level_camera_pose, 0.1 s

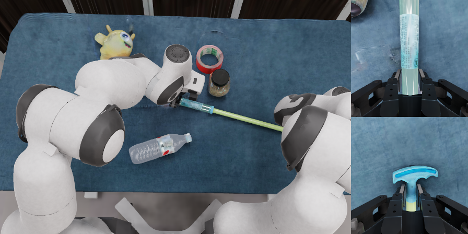R 457 1144 355, 0 100 0, -29 0 -96, 17. L 10 1144 487, 1 100 -1, -28 0 -96, 27. Camera 1173, 0 94 34, 100 0 0
R614786339500600500471500404017 L502786372501600499472500404027

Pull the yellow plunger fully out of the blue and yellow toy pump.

R614785339500600501471500404000 L502786373500600500472500404000
